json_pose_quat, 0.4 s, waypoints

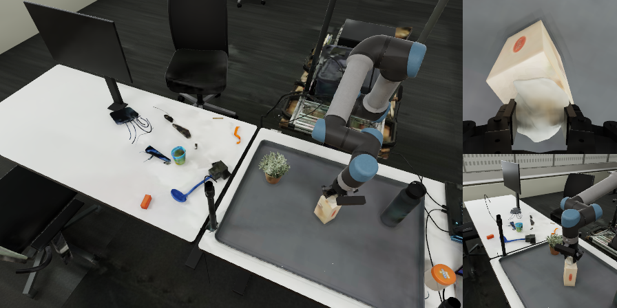R 598 60 172, -22 -12 -97, 44 -90 1, 34. Camera 1311 -62 1138, -59 -26 -77, -41 91 0
{"arm": {"position": [0.598, 0.060, 0.172], "rotation": [0.032, 0.967, 0.223, -0.123], "gripper": 0.034}}

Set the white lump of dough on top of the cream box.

{"arm": {"position": [0.596, 0.064, 0.163], "rotation": [0.032, 0.966, 0.224, -0.125], "gripper": 0.066}}
